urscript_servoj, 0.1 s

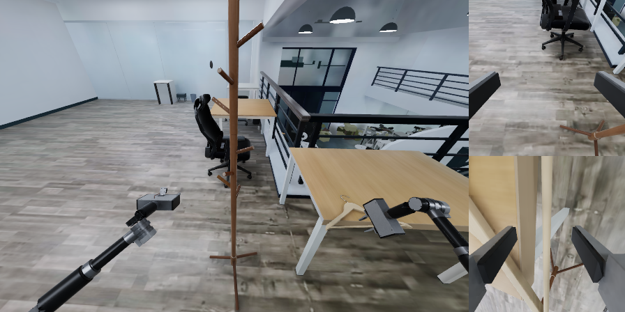R joints 128 -41 -107 -65 53 79 78, 636 -661 784, 34 2 -94, -94 -5 -34, 47. L joints -99 -71 130 -111 24 62 -50, 717 332 908, 87 0 -50, -1 -100 -1, 81. Torso joints 568. Base. Head 0 32. Camera 136 -1 1519, 84 1 -54, 1 -100 0
servoj([2.2313, -0.7138, -1.8615, -1.1309, 0.9309, 1.3850, 1.3612]) # right
rq_move(108) # right
servoj([-1.7197, -1.2464, 2.2738, -1.9387, 0.4120, 1.0837, -0.8783]) # left
rq_move(2) # left
set_torso([0.568])
set_base([0.000, 0.000, 0.0000])
set_head([0.0002, 0.5591])

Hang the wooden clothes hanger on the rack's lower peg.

servoj([2.2311, -0.7355, -1.8730, -1.0844, 0.9214, 1.3472, 1.3410]) # right
rq_move(114) # right
rq_move(0) # left
